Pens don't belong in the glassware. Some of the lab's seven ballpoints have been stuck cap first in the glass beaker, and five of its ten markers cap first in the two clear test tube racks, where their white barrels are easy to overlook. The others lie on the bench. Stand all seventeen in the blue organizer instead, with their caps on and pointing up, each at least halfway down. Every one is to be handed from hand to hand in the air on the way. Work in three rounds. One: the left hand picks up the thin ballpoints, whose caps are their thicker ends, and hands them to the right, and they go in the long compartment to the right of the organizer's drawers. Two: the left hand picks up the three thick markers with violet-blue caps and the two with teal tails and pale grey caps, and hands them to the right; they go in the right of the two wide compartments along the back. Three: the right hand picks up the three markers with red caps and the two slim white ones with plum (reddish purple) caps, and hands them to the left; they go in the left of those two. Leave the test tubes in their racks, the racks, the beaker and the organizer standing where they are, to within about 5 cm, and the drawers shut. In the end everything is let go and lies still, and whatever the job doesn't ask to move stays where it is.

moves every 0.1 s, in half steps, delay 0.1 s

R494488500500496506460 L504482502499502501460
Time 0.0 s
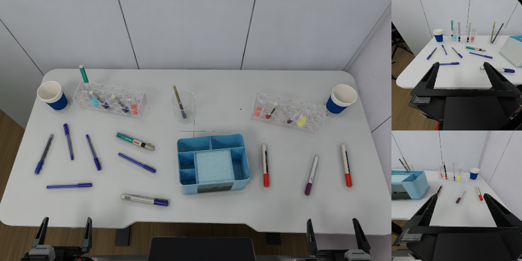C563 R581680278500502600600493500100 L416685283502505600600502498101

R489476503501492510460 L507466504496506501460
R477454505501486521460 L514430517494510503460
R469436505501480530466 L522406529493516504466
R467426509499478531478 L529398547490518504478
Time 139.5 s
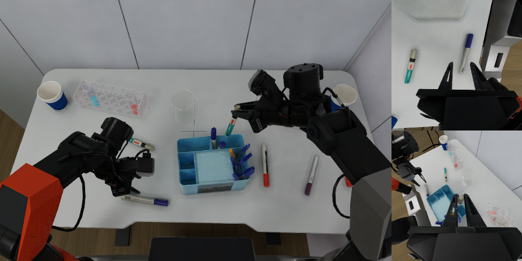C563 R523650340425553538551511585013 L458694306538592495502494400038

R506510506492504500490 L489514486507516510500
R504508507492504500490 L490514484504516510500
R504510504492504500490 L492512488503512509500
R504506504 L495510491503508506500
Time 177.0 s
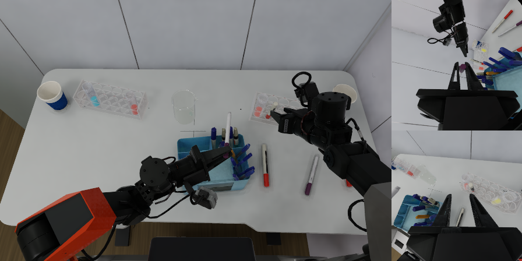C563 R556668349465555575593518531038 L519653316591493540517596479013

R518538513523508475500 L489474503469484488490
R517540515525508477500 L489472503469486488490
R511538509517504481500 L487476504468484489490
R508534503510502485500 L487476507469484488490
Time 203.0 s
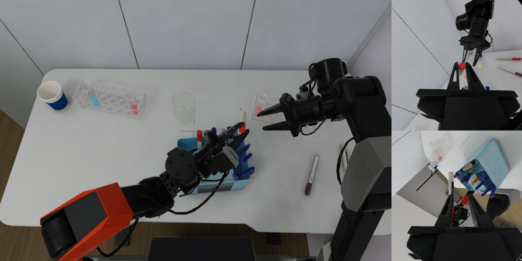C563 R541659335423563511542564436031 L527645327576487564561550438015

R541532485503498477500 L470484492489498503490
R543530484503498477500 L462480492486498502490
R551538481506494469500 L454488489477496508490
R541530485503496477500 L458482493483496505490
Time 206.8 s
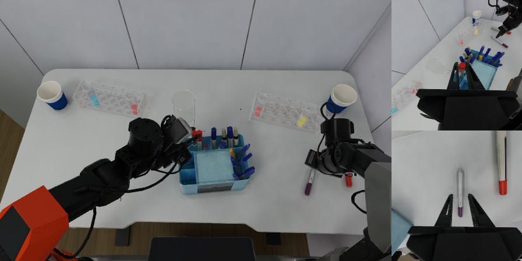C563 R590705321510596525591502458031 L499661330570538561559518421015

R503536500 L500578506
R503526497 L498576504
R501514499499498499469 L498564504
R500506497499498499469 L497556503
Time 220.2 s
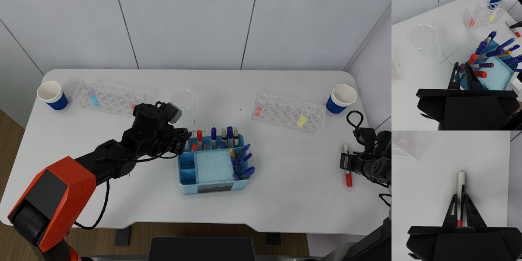C563 R618711329506586551599500489013 L493683341564556553571483432013

R494488497 L503502497500500500514
R493470498 L503500497500500500512
R479448501496504510490 L503502497500500500509
R466430508495506515490 L503502497
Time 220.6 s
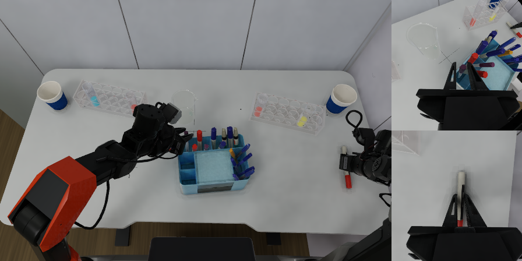C563 R616710327502589546599503489013 L493683341564556553571483432024

R474438514500504511490
R466448513500504511490
R450452506495506518490
R440448507494504520490
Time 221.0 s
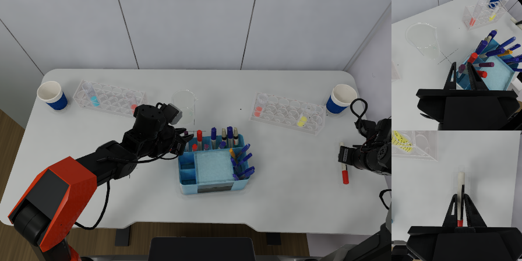C563 R608701327494591541598514483013 L493683341564556553571483432024

R440448510495506518490 L496490496
R436452508495506518490 L492478491
R435456507495504518490 L489470491
R436456508495506518490 L493456487513500499500
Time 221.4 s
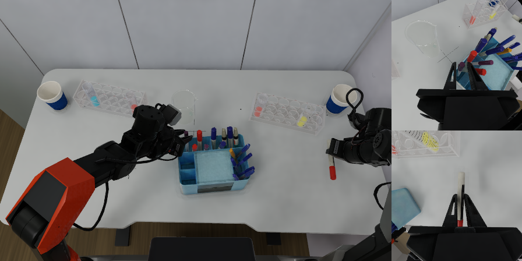C563 R596693328483592535594526477013 L492682340563558552571483432024

R435456507494506520490 L498448480521500499500
R435456507494504520490 L503448472521502499500
R435458507495506521490 L513456468524504499500
R433458508495506521490 L521462469527502499500
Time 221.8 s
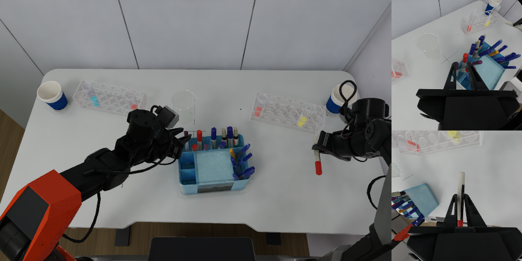C563 R583686328471591530587538469013 L492673336563550559572491431024

R436460506494504520490 L526468467527502499500
R435460507494504520490 L529470467527504499514
R433460505494506520490 L532470467527504499514
R433460505494506520490 L532472467525502501507
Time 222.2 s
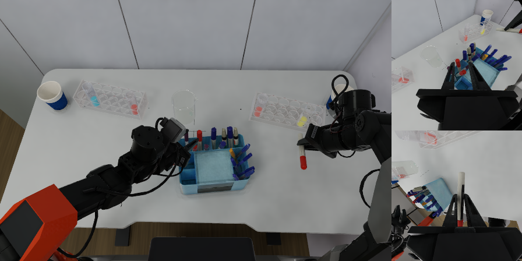C563 R570680328459588525579548462013 L497667331563538568572504431033

R433460505494506520490 L535474467525502501500
R432460504492506521490 L536474465527504499500
R433460503494504522490 L535476467526504498500
R435460504495504521490 L533478468524502499500
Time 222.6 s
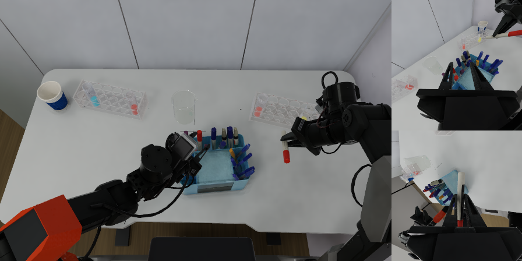C563 R556673328447582521568556453013 L503661325563524573572517432037

R433460503494506520490 L536478468525502501500
R433460503494506520490 L536480468525502501500
R433460503494504522490 L536482468525502501500
R433460503494506522490 L535480470525502501500
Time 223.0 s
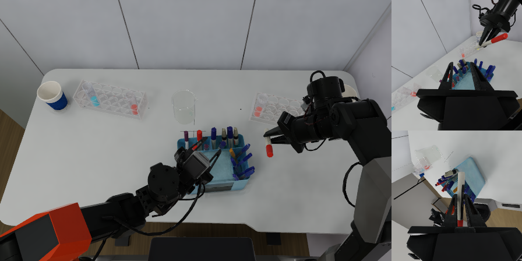C563 R543667328437575518557561445013 L509655320563510577572529437037

R438462504495506518490 L533482471523502501500
R459472503501502513490 L522490479514502500500
R472478502501500510490 L523490481516502502500
R476480501500502508490 L523486481520500500500
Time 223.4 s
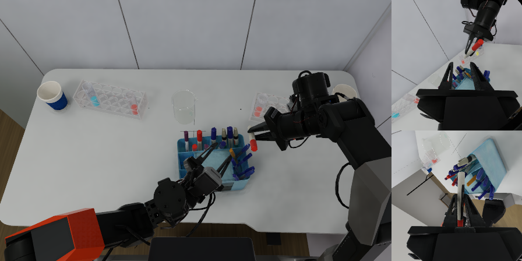C563 R533662328429569517548564440013 L515652315564498577572538442037

R476480501500502508490 L526486478518502499500
R480480502501500507490 L522492482514502500500
R484482504503500506490 L516492488510500502500
R491486503 L513494490508500500500
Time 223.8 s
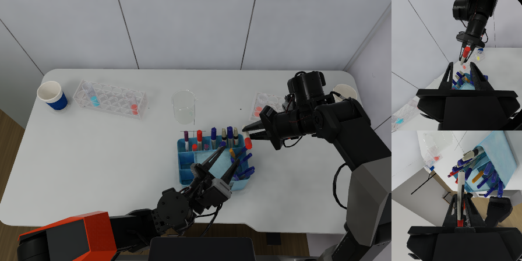C563 R529660328427566516545565438013 L519649312564490576572544446037

R496490501 L512490492510502499500
R499492501 L512490492508500500500
R499492501 L512492492508500500500
R499492501 L513492490508502500500
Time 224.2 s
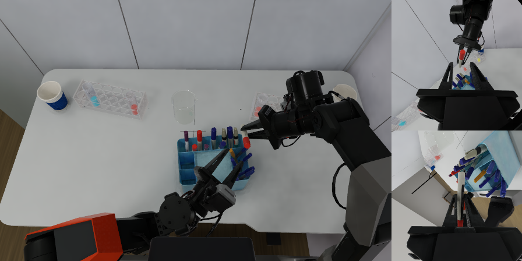C563 R528659328426566517544565438013 L521648310564485576571548449037

R499492501 L507494496
R499494501 L503496497
R500494500 L501494499
R500494500 L501494499
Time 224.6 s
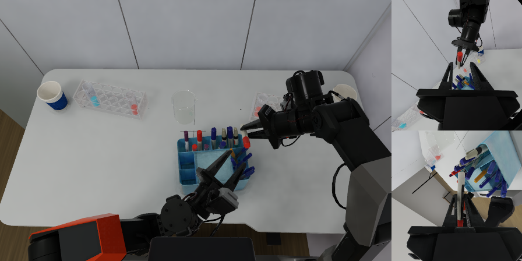C563 R528659328426565517544565438013 L522648309564484575571549450037

L500496500
L501496501
L500496500
hold
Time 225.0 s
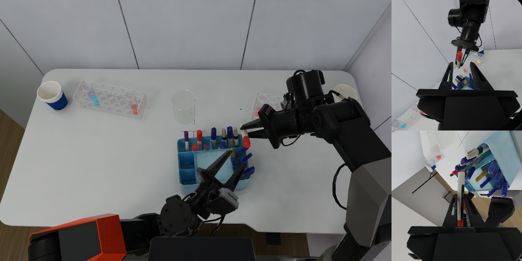C563 R528658328426565517544566439013 L522647309564483575571549450037

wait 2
L505498509
L510496516
L519494529497498500500
L524496543494498500500
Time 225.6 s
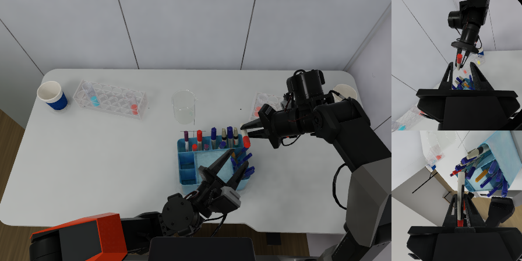C563 R528658329426565517544566439013 L523646310564483575571549450037

L524494543
L520494539497498500500
L515496527
L511498520
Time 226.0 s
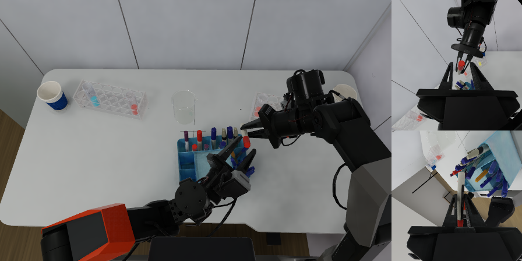C563 R528658329426565517544566439013 L528645317564485575571548449037

L505500511499500499463
L501502507499500499463
L498502504497500500478
L498502504499500501486
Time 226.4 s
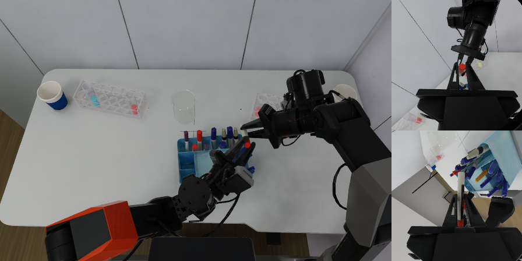C563 R528658328426565517544566439013 L529644318564485575571548449015

L498502504500500500486
L498502504500498500486
R500500500500500500520 L498502504
R500500500500500500520
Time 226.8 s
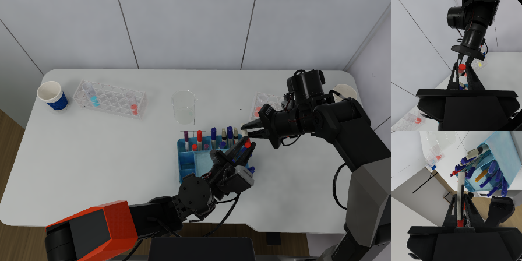C563 R528658328426565517544566439015 L529644318564485575571548448015

R500502500500500500515
hold
hold
hold
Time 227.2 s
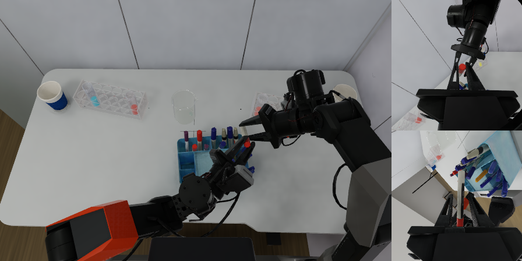C563 R528658328426565517543566439031 L529645319564486575571548449015

hold
R513490496
R527478494501500499500
R530474496516496493500 L494498500497500500490
R524478499529490487500 L487498501494500500490
R517486498533488482500 L467492506487498498490
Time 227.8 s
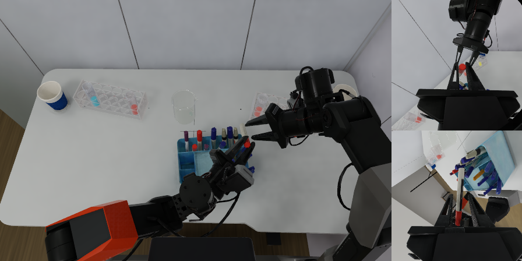C563 R532656327427565518546567442031 L529645319564487576571548448015

R514490498533488482500 L450488512482496501490
R511492495532488484500 L433486517477496502490
R511496495532488484500 L426484518473496501490
R507498496519494491500 L447488514483496500490
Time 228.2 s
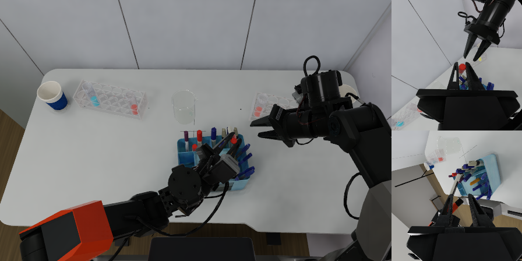C563 R535653327434569529560572466031 L520645321563499578572540443015

R506498494517494489500 L447488514483494500490
R509498497526490484500 L440494516474496502490
R504498496520492489500 L450488514483496502490
R506496494520492489500 L446476516484494498490
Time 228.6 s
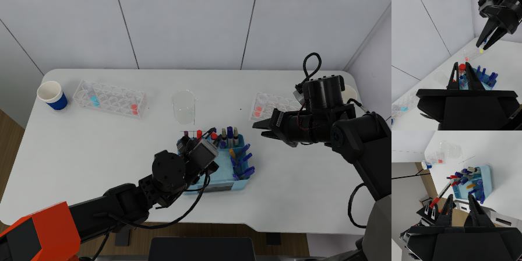C563 R536653327438570535568571480031 L511646323561512579572533439015

R510500496524490485500 L437490515475496499490
R506500494517492489500 L447492517483496500490
R506498494520492489500 L447494517484494498490
R510498496527490485500 L442516517474496502490
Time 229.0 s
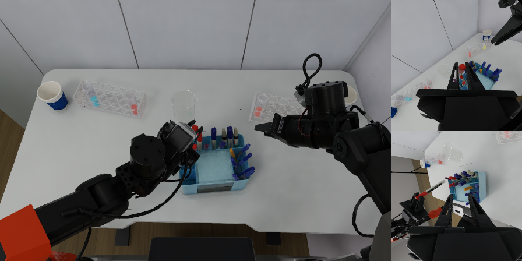C563 R538652326441569542574567496031 L499643326558523578574524438015

R506500494519494491500 L454512516483494502490
R506498494517494492500 L471518513490494498490
R507500496522490488500 L486536505489498500490
R507502496519492488500 L484548507486498502490
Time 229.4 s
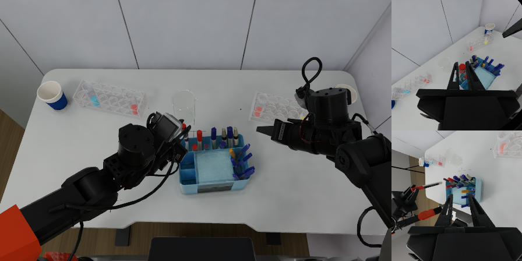C563 R539652325443566549579560510031 L492646329556532576576517437015

R509498495523492486500 L490540504493498501490
R510498496529488484500 L494534503
R512498492532488484500 L497524500
R512500492533488482500 L497512500
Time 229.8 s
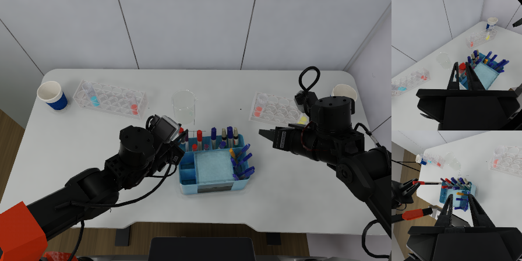C563 R541652325446562557584548527031 L491653329556535575576515437015

R512500492532488481500 L497504500
R510500493530488482500
R510500493532488484500
R512500492532488484500
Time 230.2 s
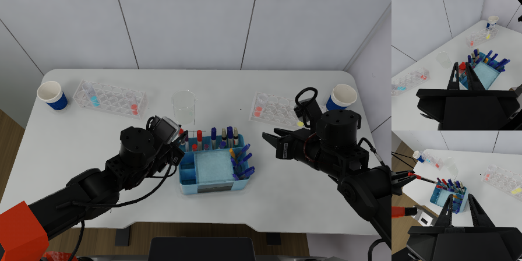C563 R543651324448554566585529544031 L491654329555535575576515437015

R512502492530488482500
R513500493530490482500
R511502495524492485500
R510502496519494491500
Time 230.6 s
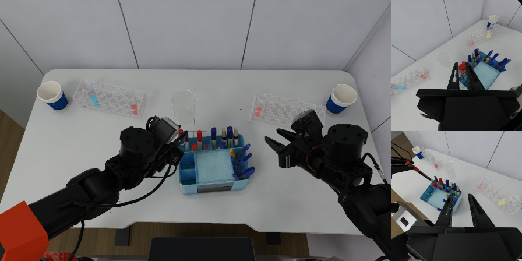C563 R544651322447546572583507556031 L490654330555536575576515437015

R507502499510498496500
R506502500
hold
hold
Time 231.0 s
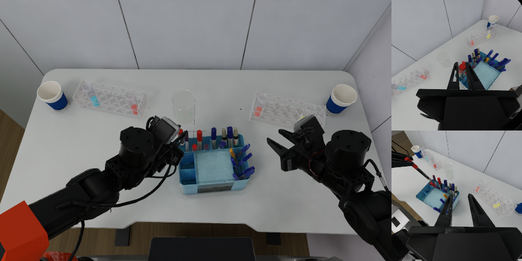C563 R545651322447543574582501558031 L490654330555536575576515437015

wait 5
L501510501
L503520503
L500544503
L500564506
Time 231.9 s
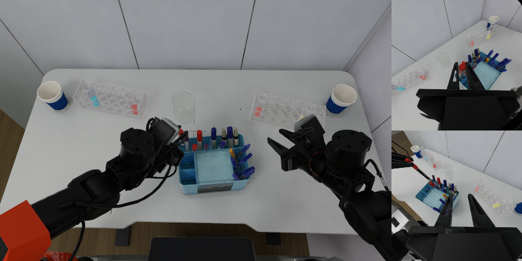C563 R545651322448543574582501557031 L491656330556534576576515437015

L496580507
L494582506
L494576506497502503490
L494572506
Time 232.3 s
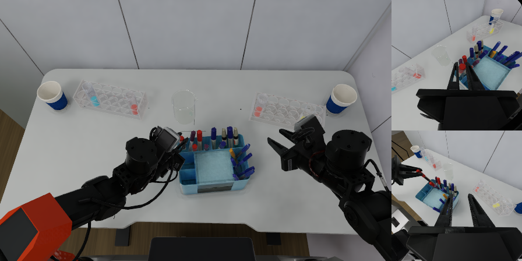C563 R545651322448543574582501557031 L490669331556534575576514437015

L494560506
L496554504
L497536503
L497528503
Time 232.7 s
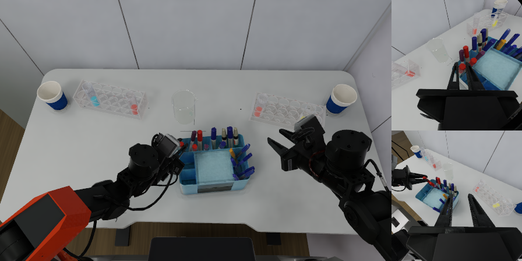C563 R545651322448543574582501557031 L490679332556535575576514436015

L499514501
L500506500
L500502500500500500514
L500502500500500500512
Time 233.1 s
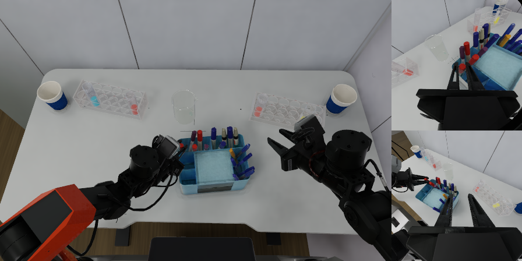C563 R545651322448543574582501557031 L489681332556535575576514436016

L500502500500500500510
hold
hold
hold
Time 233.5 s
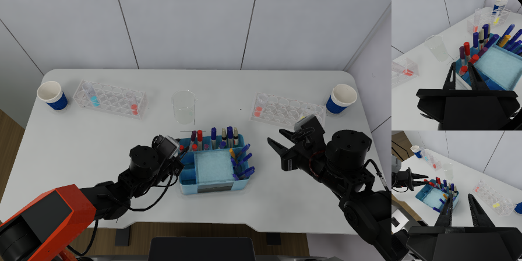C563 R545651322448543574582501557031 L489681332556535575576514437026

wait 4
L495488491
L489478486
L479456470
L471444458
L462436443
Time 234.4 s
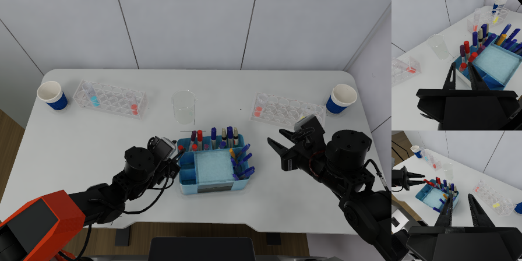C563 R545651322448543574582501557031 L486678329556537575576514436026

L456438431
L461448435501502499509
L469460450501502499509
L475474463501500499505
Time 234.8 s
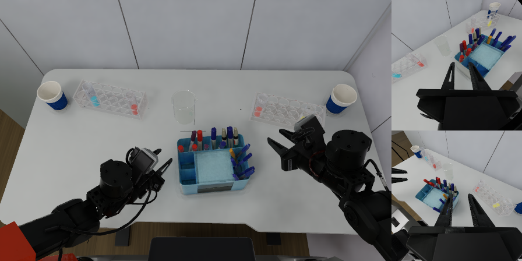C563 R545651322448543574582501557031 L478668318556536575576514436032

L481480468
L486484474
L489486477
L491488481
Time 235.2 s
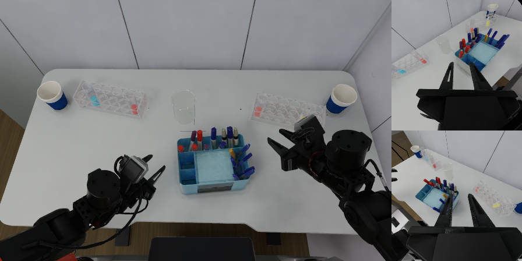C563 R545651322448543574582501557031 L474664312556536575576514437035

L493488484
L493488487
L493488487
L493488487
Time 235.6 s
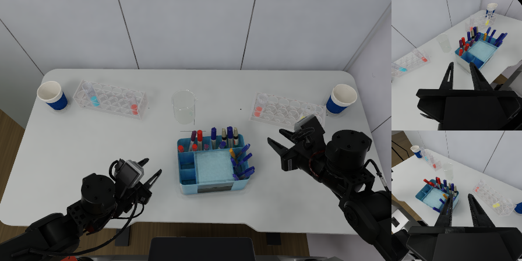C563 R545651322448543574582501557031 L472664310556536575576514436035

L497488489
L499490493
L502492496
L501494499
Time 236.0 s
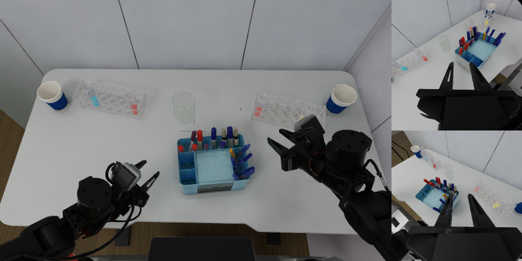C563 R545651322448543574582501557031 L471663308556536575576514437035

L501494499
L501494499
L501494499
L501496499
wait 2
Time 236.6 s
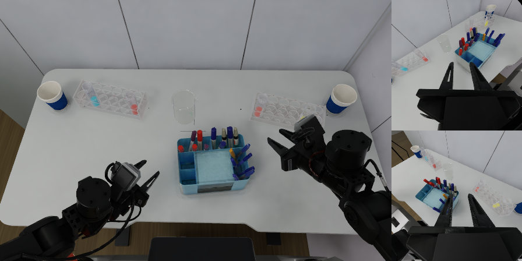C563 R545651322448543574582501557031 L471662308556536575576514436035

hold
hold
hold
hold
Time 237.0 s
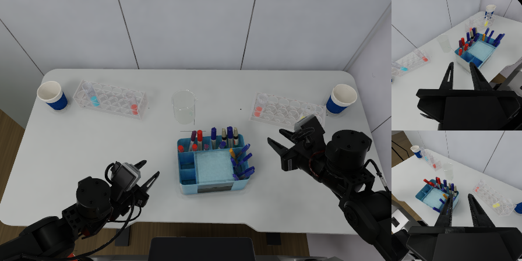C563 R545651322448543574582501557031 L472662308556536575576514436035

hold
hold
hold
hold
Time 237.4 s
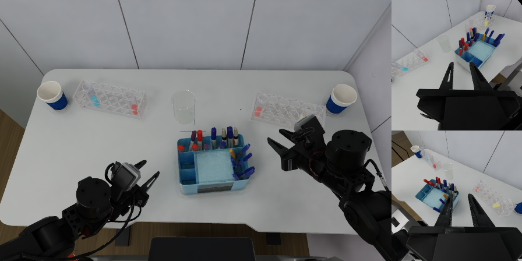C563 R545651322448543574582501557031 L472662308556536575576514436035

hold
hold
hold
hold
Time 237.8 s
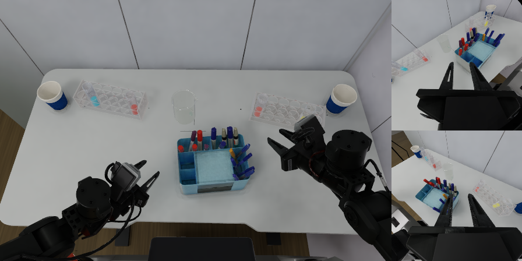C563 R545651322448543574582501557031 L472662308556536575576514436035

done
